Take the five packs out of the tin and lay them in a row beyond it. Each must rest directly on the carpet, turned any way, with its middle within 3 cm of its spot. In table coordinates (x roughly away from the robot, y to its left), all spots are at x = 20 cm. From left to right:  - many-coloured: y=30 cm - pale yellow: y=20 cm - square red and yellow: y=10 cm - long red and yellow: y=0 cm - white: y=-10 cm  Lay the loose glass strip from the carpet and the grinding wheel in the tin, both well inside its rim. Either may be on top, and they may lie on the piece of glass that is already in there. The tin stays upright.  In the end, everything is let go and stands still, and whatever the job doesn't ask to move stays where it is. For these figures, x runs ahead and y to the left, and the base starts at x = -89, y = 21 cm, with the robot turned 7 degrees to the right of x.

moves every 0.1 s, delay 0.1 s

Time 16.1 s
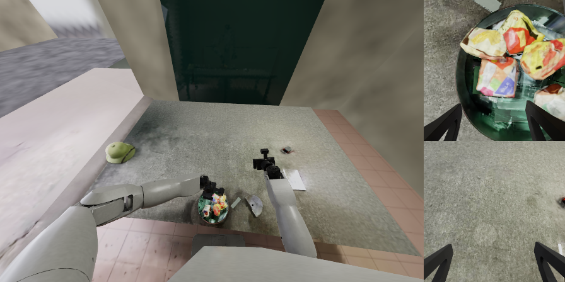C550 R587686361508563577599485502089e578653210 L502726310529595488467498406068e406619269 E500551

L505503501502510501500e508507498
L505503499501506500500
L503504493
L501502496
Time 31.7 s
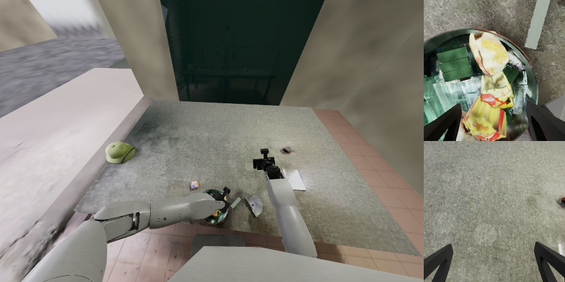C550 R587686361508563577599485502089e578653210 L514726296512598513580498440069e413630259 E500551

L500521497497506503500
L504515503499503502500
L506511504
L505511505
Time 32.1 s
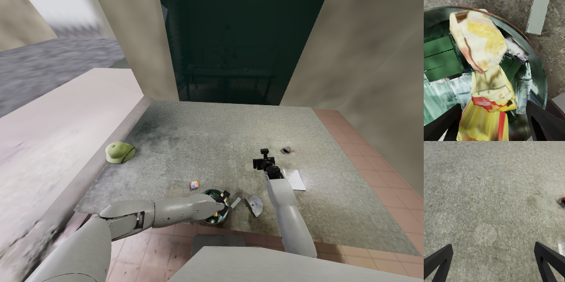C550 R587686361508563577599485502089e578653210 L513734294509599509577498436069e416631260 E500551

L503512505
L502513503
L503512502
L504512502
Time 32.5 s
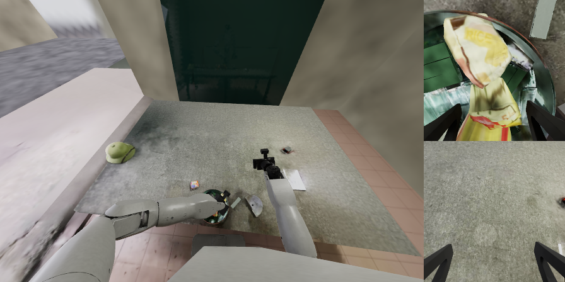C550 R587686361508563577599485502089e578653210 L514740296509599509576499436069e419633261 E500551

L504507502501500500460
L503502502501500500460
L502500501501500500460
L502500500500501500464
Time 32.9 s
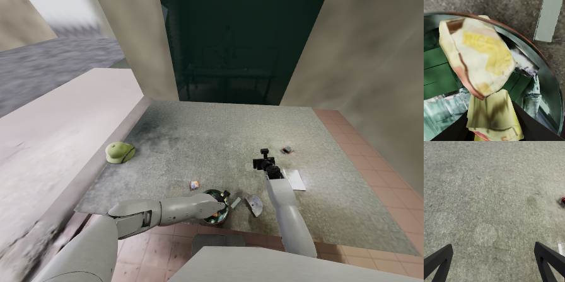C550 R587686361508563577599485502089e578653210 L514741296509599509577499436033e420633261 E500551

L502500500500501500468
L502499501501500500468
L502499500500500499468
L501494500
L500488499
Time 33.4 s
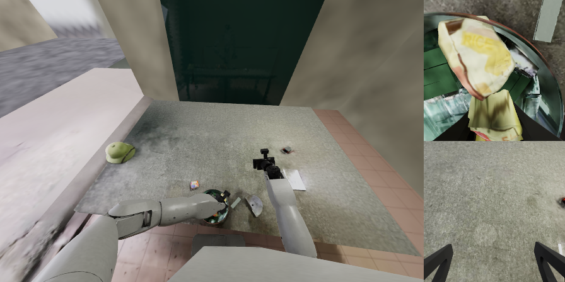C550 R587686361508563577599485502089e578653210 L514741296509599509576499435033e420633261 E500551

L499484498
L497483499
L494479502
L495474502
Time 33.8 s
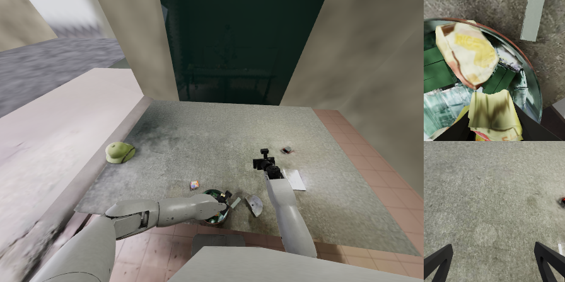C550 R587686361508563577599485502089e578653210 L515733294510599509576498435033e417632260 E500551

L497471503
L497471503
L497483503
L496494502e496495505
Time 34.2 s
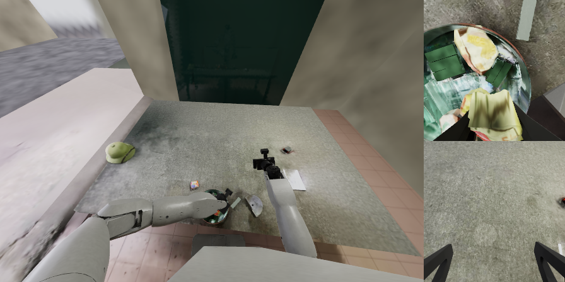C550 R587686361508563577599485502089e578653210 L516724294511599510576498435033e414630261 E500551

L496500501e498496505
L497499503
L497500502
L497500502
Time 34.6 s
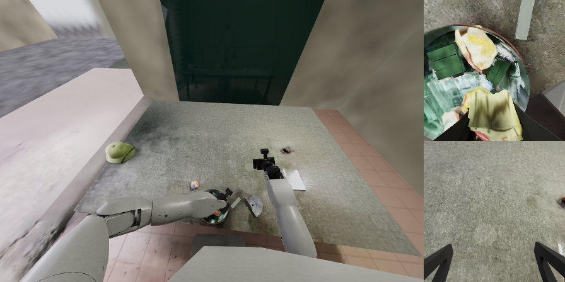C550 R587686361508563577599485502089e578653210 L515724294510599509575498434033e413629262 E500551

L498500501
hold
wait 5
L499499513500498501490
L499499525500495500490
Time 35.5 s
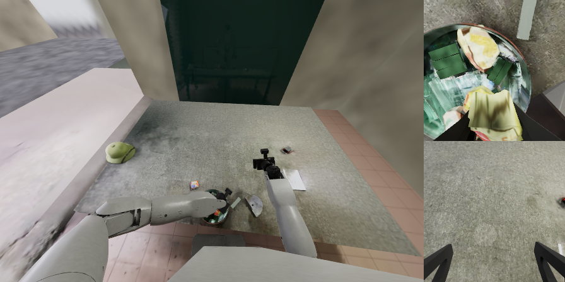C550 R587686361508563577599485502089e578653210 L514724295510599508576498436032e413628263 E500551

L499499537501493500490
L501498540501494500471e510493520
L503498534501495500471e511492522
L504500537501494500471
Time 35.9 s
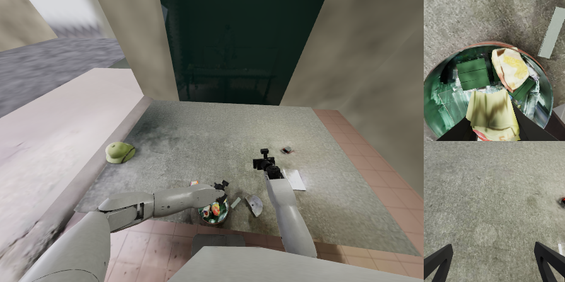C550 R587686361508563577599485502089e578653210 L511725310507599510582500443029e416627267 E500551

L503503537500493499490
L503506534499494499490
L502510531497494501490e520496518
L503513533496493502490e526496521
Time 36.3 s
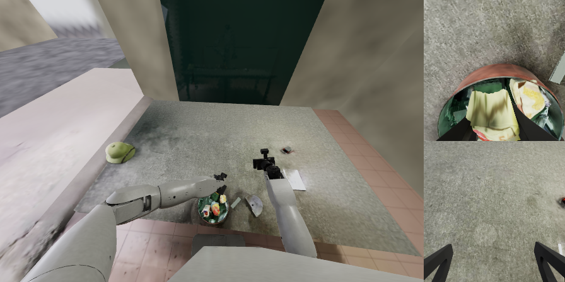C550 R587686361508563577599485502089e578653210 L511729324505600508588500453029e423626274 E500551

L505509536497493501490
L505513533497493501490
L504519528496493502490
L505518522496494502490
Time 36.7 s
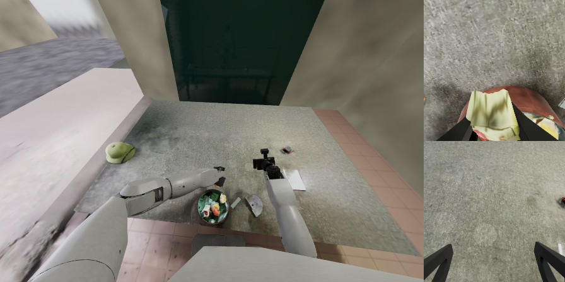C550 R587686361508563577599485502089e578653210 L510734337501600505593501462029e433626279 E500551

L507519515496497501490e531499513
L507522513496499500490e533499512
L505525513497500501490
L505527507497500501490
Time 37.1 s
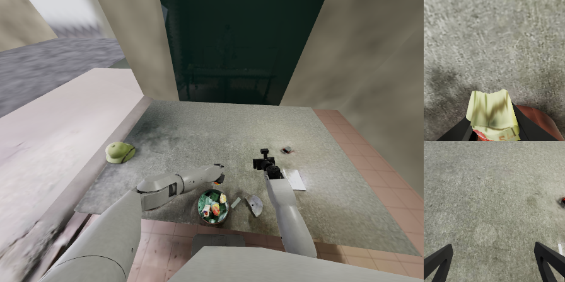C550 R587686361508563577599485502089e578653210 L510744343500600499594499467029e446626282 E500551

L506524498497501501490
L506519496497501501490
L507514496
L505512498
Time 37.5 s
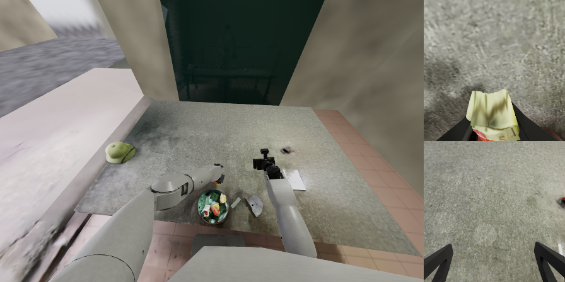C550 R587686361508563577599485502089e578653210 L511751343499600496594499466029e455628282 E500551

L504507498500501500532
L504503497500501500532
L503501498500501500527
L502501498500501500508
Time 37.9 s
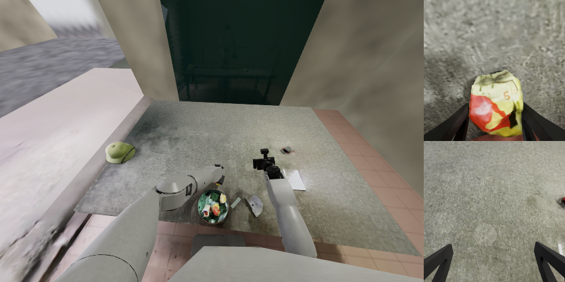C550 R587686361508563577599485502089e578653210 L511753343499600496594499466058e458628282 E500551

L502500498
L503501498
L502500499e502503496
L501488499500500500507
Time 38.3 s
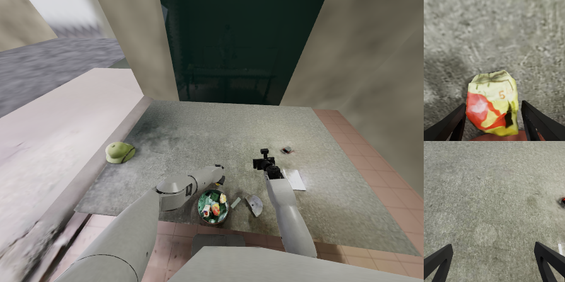C550 R587686361508563577599485502089e578653210 L512753343499600497594500465058e457628281 E500551

L500477497499499500507
L500466492499501499505
L494460492
L494465485502508498500
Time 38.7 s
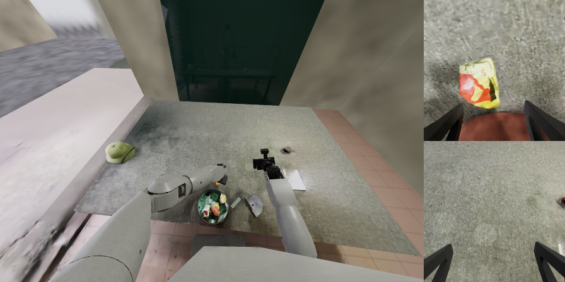C550 R587686361508563577599485502089e578653210 L514741339499600496593500464065e447627281 E500551

L498472479504515497500
L499479473504517497500e462485504
L500480471504517497500e466485503
L501482473505517497500
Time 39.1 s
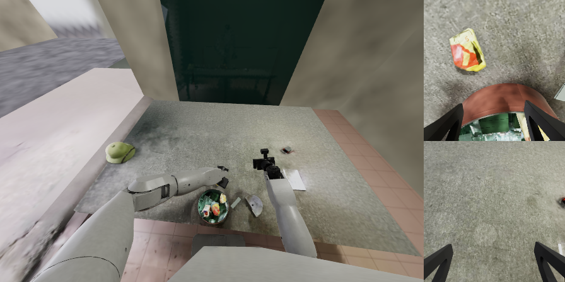C550 R587686361508563577599485502089e578653210 L515732327503600500582497443065e433623281 E500551

L502483476505516497500
L501489487503509498500
L501494487502507498500
L500497485503508499500
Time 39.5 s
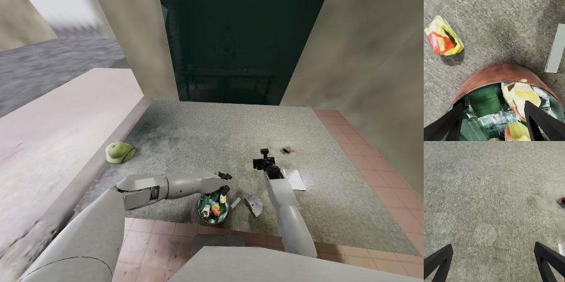C550 R587686361508563577599485502089e578653210 L517728320507600504572497431065e425621281 E500551

L501496482503509499500e489503490
L501497485502507498500e491505489
L500500486501505499500
L499501490501504499500
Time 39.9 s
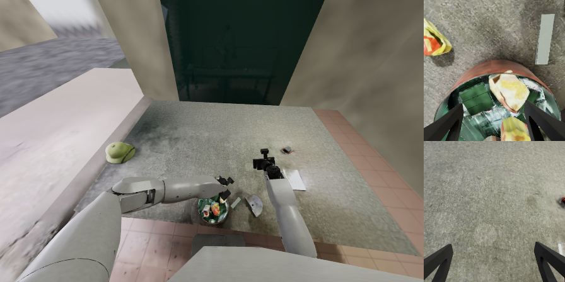C550 R587686361508563577599485502089e578653210 L518727312510599506565498424065e422621279 E500551

L500499494501504499500
L500498496501504499500
L500498497502503500500e496504493
L500498498502503500500e496505491
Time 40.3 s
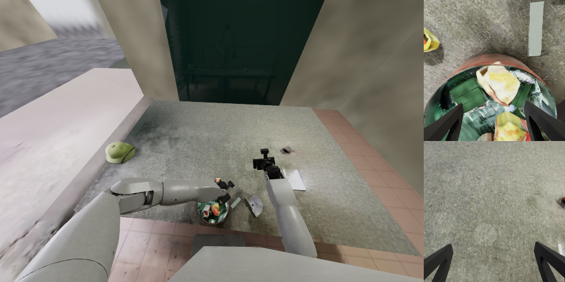C550 R587686361508563577599485502089e578653210 L518727310511599507560499420065e421621278 E500551

L500500493501503499500
L499501494
L498500499
L498499502
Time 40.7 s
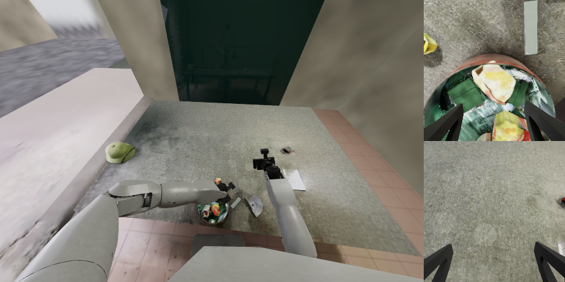C550 R587686361508563577599485502089e578653210 L518727307512599507558498418065e420622276 E500551

L498500503
L499500502
hold
hold
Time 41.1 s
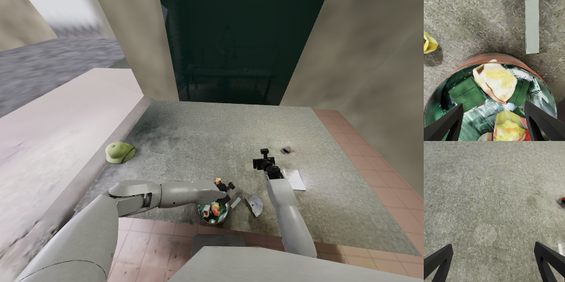C550 R587686361508563577599485502089e578653210 L518727308512599507558499418065e420622277 E500551

hold
L501508499500505500500
L502516499500510500500
L501522501500507501500
L506517506e513513492
L509510505e509516487
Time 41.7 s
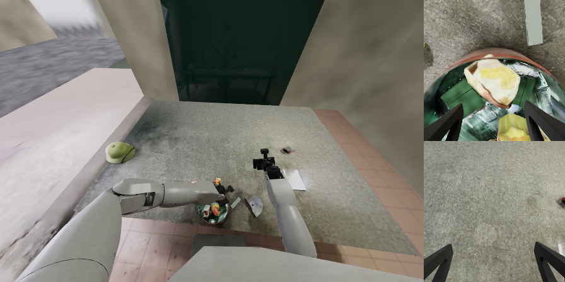C550 R587686361508563577599485502089e578653210 L517734309512599506550499414065e422623277 E500551

L504512496
L501515489
L501510494
L504505500e505507493
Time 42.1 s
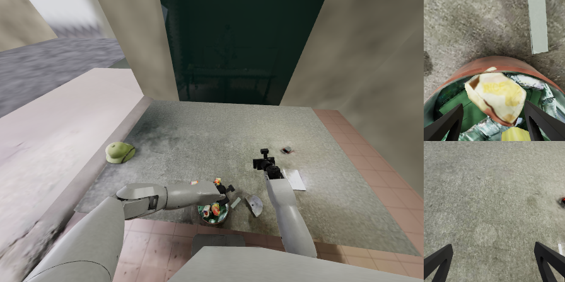C550 R587686361508563577599485502089e578653210 L518738307512599505551499414065e425626274 E500551

L504505502e505508492
L503506501
L502509496
L502509496
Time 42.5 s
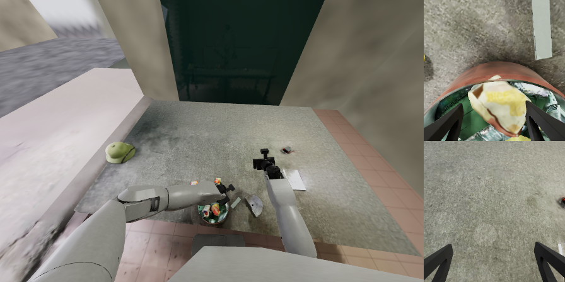C550 R587686361508563577599485502089e578653210 L518740309512599506551499414065e426628273 E500551

L503507499
L504503500
L503501500e502504495
L503500499e501504495
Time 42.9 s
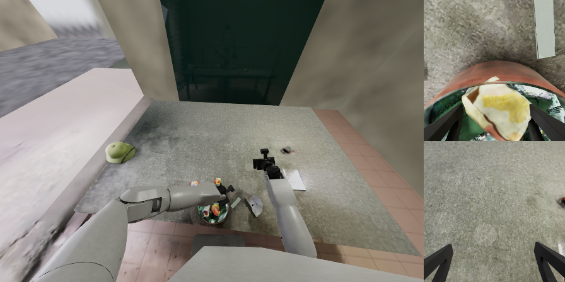C550 R587686361508563577599485502089e578653210 L519741309513599506551499414065e427629272 E500551

L502501496
L501501498
hold
hold
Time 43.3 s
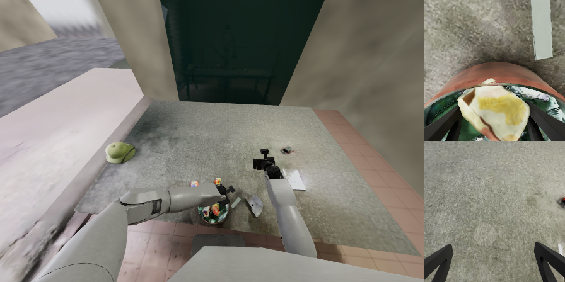C550 R587686361508563577599485502089e578653210 L519742308513599506551499414065e427630271 E500551

hold
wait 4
L501500500
L502500501
L502500501500500500460
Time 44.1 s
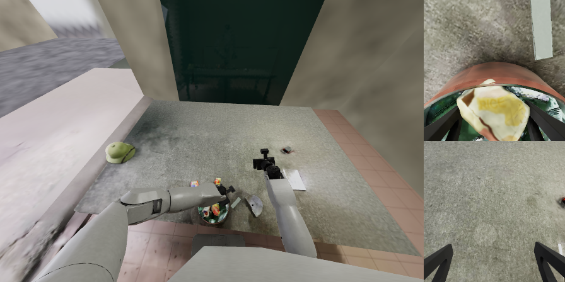C550 R587686361508563577599485502089e578653210 L520742308513599506551499414065e428630271 E500551

L502499501501500500460
L501499500501500500460
L500500500500500500460
L499500501500500500460
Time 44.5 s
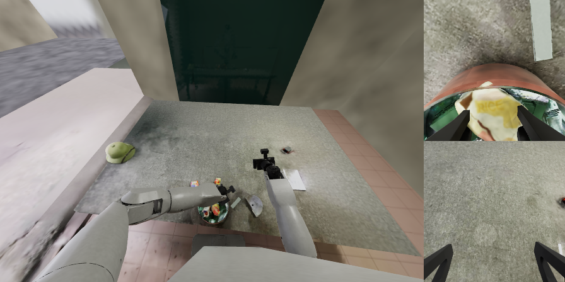C550 R587686361508563577599485502089e578653210 L520742308513599506551499414042e428630271 E500551

L499500501500500500460
L498496499
L496491498
L496486497
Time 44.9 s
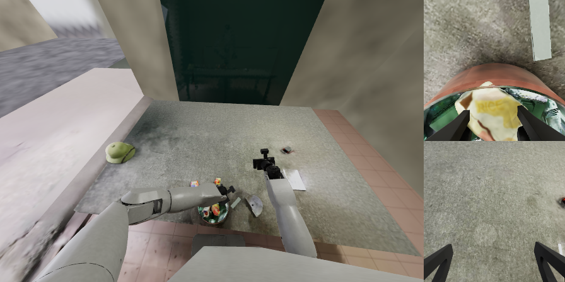C550 R587686361508563577599485502089e578653210 L521741307513599506550499413042e427630271 E500551

L493484499
L493479502
L495474502
L498482502
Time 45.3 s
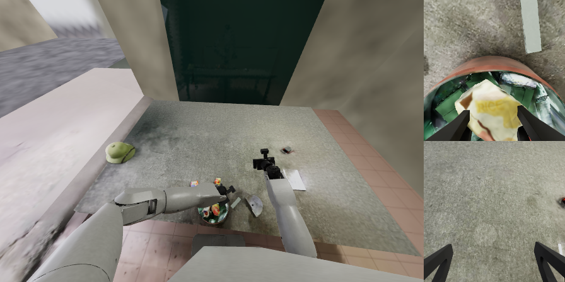C550 R587686361508563577599485502089e578653210 L519733306512599505550498413042e423628271 E500551

L499493502
L498500501
hold
hold
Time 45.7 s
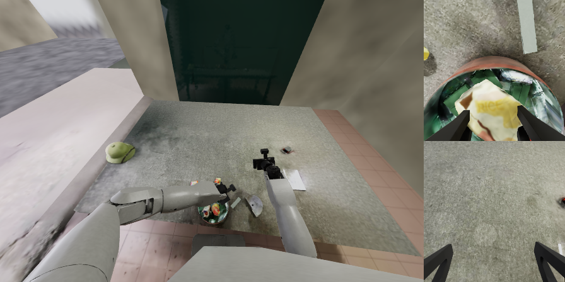C550 R587686361508563577599485502089e578653210 L519731307513599506550499413042e420626271 E500551

L490499510500499498490
L482498520500499495490
L472497531501499494490
L466497537502499496490
L469495537502500495490
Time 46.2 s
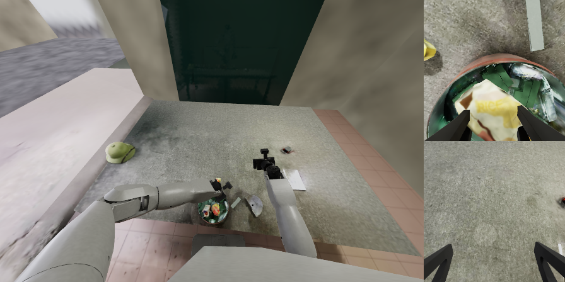C550 R587686361508563577599485502089e578653210 L511731314521598504550493414041e416623273 E500551

L482496524502500496490
L483498523e494497498
L480501523e496499498
L476505522
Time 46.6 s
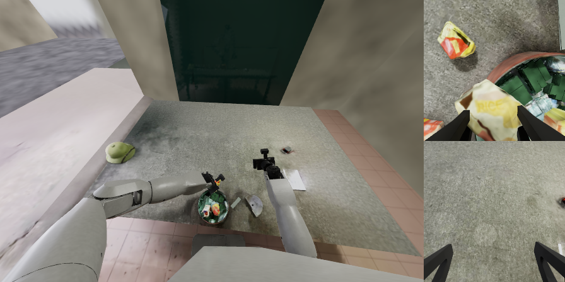C550 R587686361508563577599485502089e578653210 L504730325525597506550492414041e412618275 E500551

L482502519
L480502524501500505490
L478506526500500508490
L478507531501500509490e513502507
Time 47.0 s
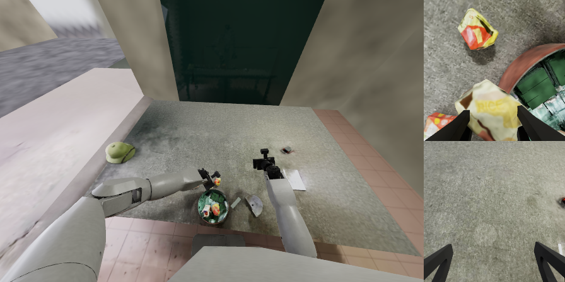C550 R587686361508563577599485502089e579653210 L493733333518598505551495414041e413618276 E500551

R491503493497494504500 L485514526501501505490e517509503
R482506486494487509500 L490524518501500503490
R479506481493484510500 L496535504
R485508478493485509500 L501539496
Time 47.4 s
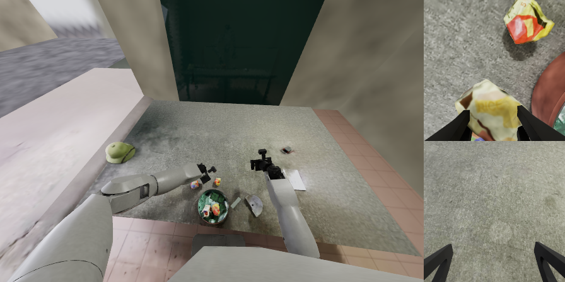C550 R578687357489567574598497517089e584653209 L486740343512599508552501415041e419620278 E500551

R483509479493486509500 L506532495
R480508480493485509500 L506525497e522518491
R476509480490490506500 L506517498e517516490
R476510479488495502500 L505513499
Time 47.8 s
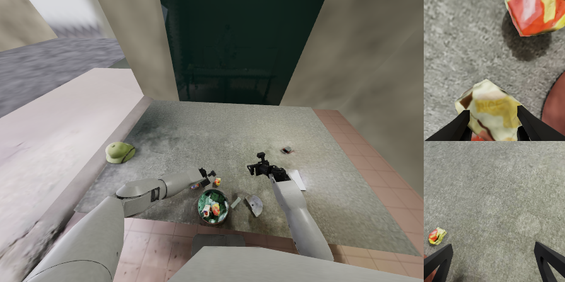C550 R570690349467572561593513535089e592651207 L487751342512599507551500414041e426626276 E500551

R481506485491498500500 L503509497
R474505485493500500500 L503504499499501499527
R473508482492502499500 L503500500500501499527
R468510479491502499500 L502499502500501500523
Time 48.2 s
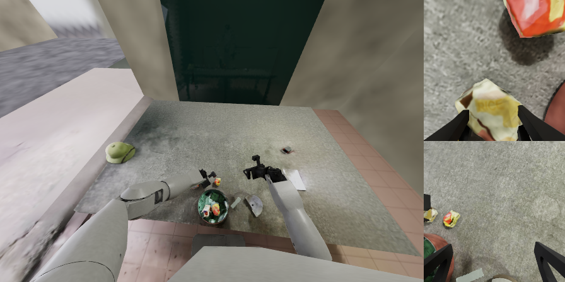C550 R557694341466579552593519532089e597650208 L488754340512599505551498414063e429628275 E500551

R479508483493499498500e558483515 L501499502500501500506
R493509485494498494500e554482518 L502499502e501504496
R488507485495495494500e543484521 L502499501e501505495
R485505487496495496500 L501502497
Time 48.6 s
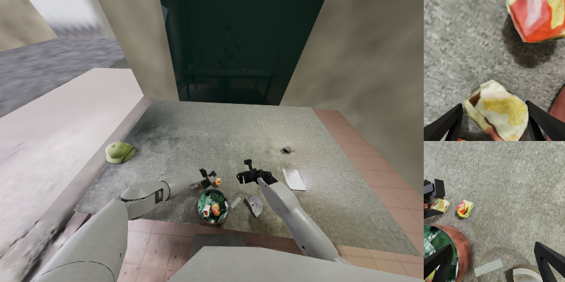C550 R551698334468584543592517534089e608646211 L488752344513599508551500414066e429628275 E500551

R487503492499490496500 L499491494
R485505490501484495500 L500475498
R487506490501482495500e539478531 L501463503
R497503498502485494500e537476534 L494459509
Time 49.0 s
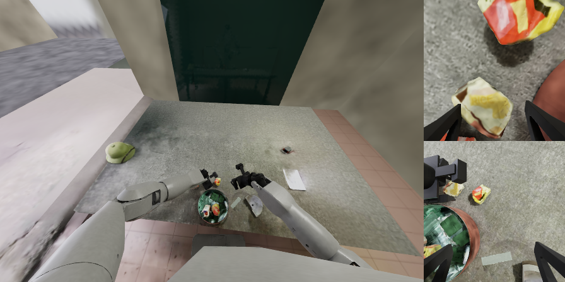C550 R540701327463586534584515552089e618641218 L491747338513599504549497413066e424626274 E500551

R503500504503488495500 L491463511
R499500503503488495500 L486466507
R492503496502486495500 L483466504
R486506490500487497500e513485526 L482470503
